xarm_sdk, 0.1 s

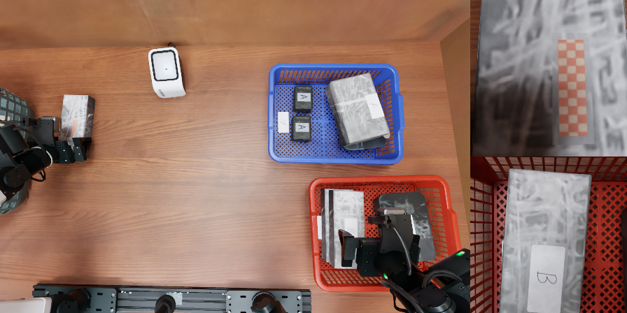R 204 -463 146, 37 2 -93, 3 -100 -1, 97. L 444 322 23, 55 -2 -84, -3 -100 0, 97. Camera 305 -196 699, 13 4 -99, 1 -100 -4
right.set_servo_cartesian([204.2, -462.6, 146.2, -179.3, -21.8, 1.4])
right.set_gripper_position(844)
left.set_servo_cartesian([443.6, 322.0, 23.0, 179.7, -33.4, -1.3])
left.set_gripper_position(844)

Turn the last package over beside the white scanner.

right.set_servo_cartesian([204.4, -462.4, 146.1, -179.3, -21.7, 1.4])
right.set_gripper_position(850)
left.set_servo_cartesian([443.6, 321.9, 22.9, 179.7, -33.4, -1.3])
left.set_gripper_position(815)
